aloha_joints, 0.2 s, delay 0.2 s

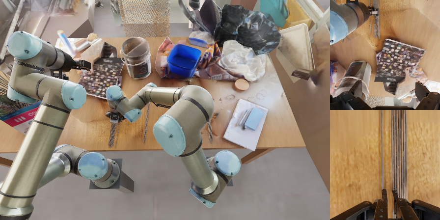R joints 137 -61 102 -139 -84 50, 313 268 25, 0 18 -98, 3 98 18, 11. L joints 72 -127 111 -105 -83 -15, 378 355 423, 50 -3 -87, 1 100 -3, 88. Camera -174 -16 1038, 48 -1 -88, -2 -100 0
[1.253, -2.209, 1.942, -1.824, -1.454, -0.269, 1.00, 2.385, -1.067, 1.788, -2.433, -1.461, 0.865, 0.12]

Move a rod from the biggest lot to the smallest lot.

[1.253, -2.209, 1.942, -1.824, -1.454, -0.269, 1.00, 2.413, -1.041, 1.708, -2.296, -1.535, 0.887, 0.12]
